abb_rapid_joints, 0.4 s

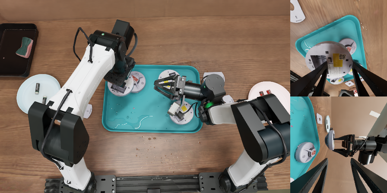R joints 15 110 34 75 -61 -98, 328 -8 165, 24 97 0, -12 3 99, 54. L joints -20 112 98 -70 0 -85, 372 113 141, 8 -4 -100, 90 -43 9, 53. Camera 63 35 809, 33 0 -94, -3 -100 -1
T_ROB_R: MoveAbsJ [15.0,109.8,33.8,75.3,-61.1,-97.9], vmax, fine, tool0;
T_ROB_R: g_MoveTo 53.6;
T_ROB_L: MoveAbsJ [-20.4,112.3,97.7,-70.1,0.4,-84.6], vmax, fine, tool0;
T_ROB_L: g_MoveTo 52.9;

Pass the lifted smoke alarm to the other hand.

T_ROB_R: MoveAbsJ [22.2,117.2,38.2,77.8,-51.1,-97.8], vmax, fine, tool0;
T_ROB_R: g_MoveTo 54.5;
T_ROB_L: MoveAbsJ [-20.2,112.9,103.6,-72.9,-0.5,-93.7], vmax, fine, tool0;
T_ROB_L: g_MoveTo 12.2;
